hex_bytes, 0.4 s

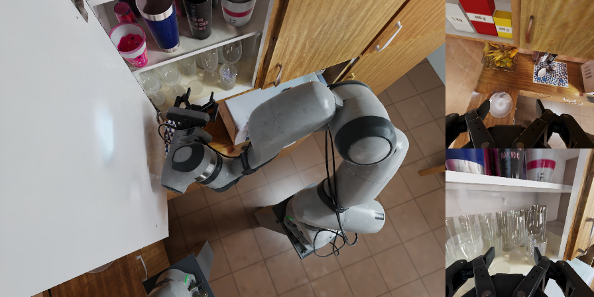R -74 792 404, 20 18 96, 98 -1 -20, 78. L -547 741 -86, -22 87 43, 87 -2 50, 89. Camera 1497, 0 97 25, 100 0 0

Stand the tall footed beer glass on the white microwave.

8377FD9568097FB7FF1F4800800800800800800005
